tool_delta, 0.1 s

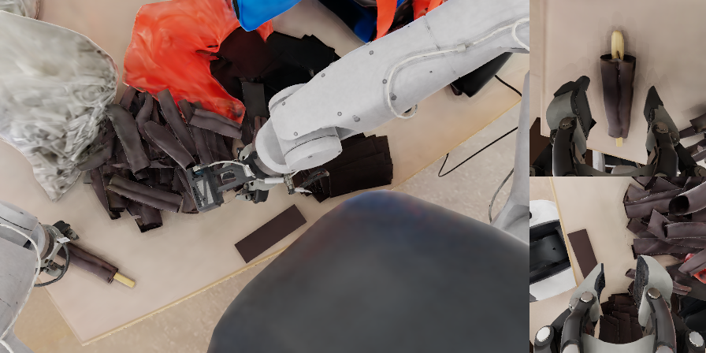R -48 817 183, -42 90 -14, -33 -1 94, 32. L -408 965 84, -1 100 0, 45 0 89, 55. Camera 989, 0 97 24, 100 0 0

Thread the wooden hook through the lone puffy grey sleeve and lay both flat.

R500500500500500500501 L505500472500500500501
